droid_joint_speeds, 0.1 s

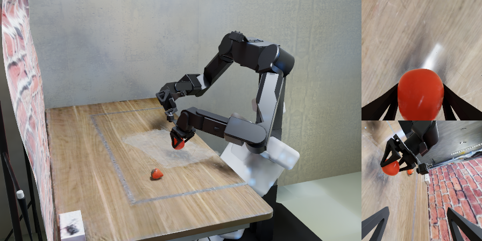R joints -21 40 30 -104 30 31 -32, 410 -103 172, 31 94 -15, 42 0 91, 83. L joints 32 -27 -46 97 44 -16 -79, 415 83 55, 19 -32 -93, -87 -49 -1, 56. Camera 984 1688 792, -32 -88 -34, -94 34 0

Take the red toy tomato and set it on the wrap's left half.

[0.00, 0.00, 0.00, 0.00, 0.00, 0.00, 0.00, 0.16, 0.09, -0.06, -0.18, 0.00, 0.05, 0.17, 0.16, 0.85]
